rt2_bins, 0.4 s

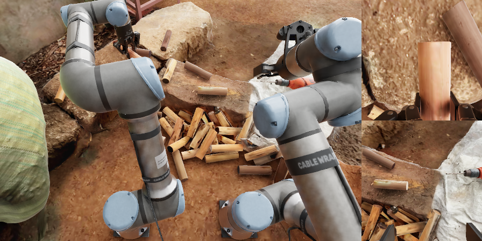R 377 -273 440, 50 -1 -87, 0 -100 1, 88. L 710 263 221, -8 -6 -99, 70 -71 -1, 37. Camera -96 20 964, 50 0 -86, 0 -100 0

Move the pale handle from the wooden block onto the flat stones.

0 128 128 128 128 128 128 0 129 140 104 128 128 128 255
